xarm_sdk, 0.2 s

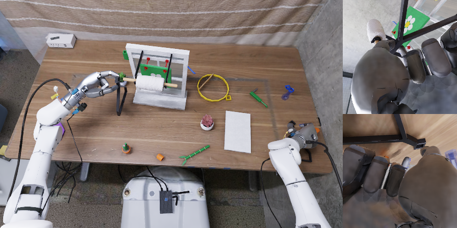R 484 -618 37, 63 -8 -77, 13 99 0, 29, tips -35 -147 232, -32 -181 233, -14 -149 135, 6 -152 126, 27 -155 120. L 548 169 260, -12 -99 -8, 99 -12 -4, 11, tips -36 156 227, -37 172 227, -9 138 133, 10 140 129, 36 142 125. Camera 72 -47 947, 45 1 -89, 2 -100 0
right.set_servo_cartesian([484.1, -617.6, 37.1, 179.8, 39.2, 172.4])
right.set_gripper_position(256)
right.move_thumb(-35.1, -146.6, 232.4)
right.move_index(-32.4, -181.4, 233.3)
right.move_middle(-14.3, -149.1, 134.5)
right.move_ring(5.8, -152.0, 126.0)
right.move_little(27.0, -155.2, 120.0)
left.set_servo_cartesian([547.6, 169.4, 259.8, -154.3, 84.8, 108.8])
left.set_gripper_position(96)
left.move_thumb(-35.7, 156.0, 227.1)
left.move_index(-37.1, 172.3, 226.9)
left.move_middle(-9.2, 137.9, 132.7)
left.move_ring(10.0, 139.6, 128.9)
left.move_little(35.9, 142.2, 125.4)

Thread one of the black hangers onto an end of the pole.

right.set_servo_cartesian([484.1, -617.8, 37.2, 179.8, 39.3, 172.4])
right.set_gripper_position(251)
right.move_little(26.9, -155.3, 119.9)
left.set_servo_cartesian([538.6, 153.5, 272.7, -71.3, 88.3, 191.2])
left.set_gripper_position(0)
left.move_thumb(-35.7, 155.9, 227.2)
